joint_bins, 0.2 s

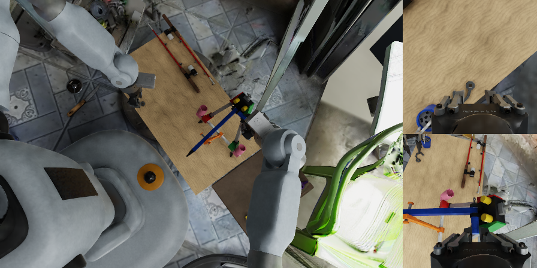R joints 1 52 -49 79 16 -19 -55, 556 -40 397, 11 51 -85, 97 12 20, 13. L joints -25 -42 117 -103 -100 30 -16, 314 275 204, -2 -2 -100, -65 -76 2, 38. Camera 279 -181 1424, 13 17 -98, 81 -58 0

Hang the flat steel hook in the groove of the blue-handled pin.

128 126 128 130 126 137 129 0 121 121 138 128 122 121 129 99
